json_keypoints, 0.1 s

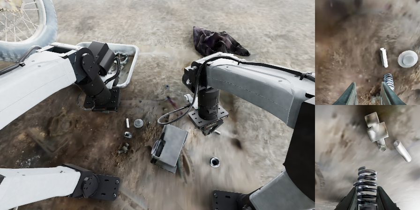R 213 -131 70, -34 -20 -92, 48 -88 1, 21. L 246 209 110, 0 0 -100, 12 -99 0, 28. Camera 52 -2 562, 44 10 -89, 11 -99 -5
{"right": {"points": [252.8, -107.5, 180.1, 202.7, -113.3, 69.4, 222.3, -149.1, 69.9]}, "left": {"points": [245.9, 209.2, 229.6, 248.6, 185.6, 109.6, 242.9, 233.0, 109.7]}}

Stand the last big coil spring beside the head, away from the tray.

{"right": {"points": [247.5, -122.1, 166.0, 186.7, -138.5, 62.7, 201.4, -165.2, 62.7]}, "left": {"points": [245.9, 209.2, 229.8, 248.5, 185.4, 109.7, 242.7, 233.4, 109.8]}}
